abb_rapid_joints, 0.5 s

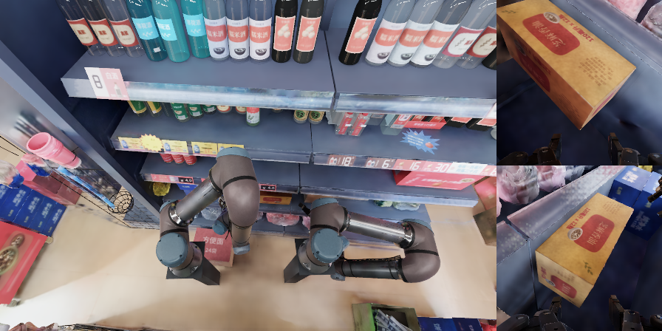R joints -12 9 120 34 47 -286, 319 -325 -518, 83 53 -21, -11 50 86, 54. L joints 12 -45 140 -54 44 97, 386 36 -471, 81 -36 -46, -7 71 -70, 54. Camera -196 -11 729, 55 1 -83, -2 -100 -2
T_ROB_R: MoveAbsJ [-12.4,9.5,120.1,33.6,46.9,-286.3], vmax, fine, tool0;
T_ROB_R: g_MoveTo 54.3;
T_ROB_L: MoveAbsJ [11.7,-45.0,140.4,-53.7,44.3,96.6], vmax, fine, tool0;
T_ROB_L: g_MoveTo 53.5;

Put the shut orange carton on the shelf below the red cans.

Stop;
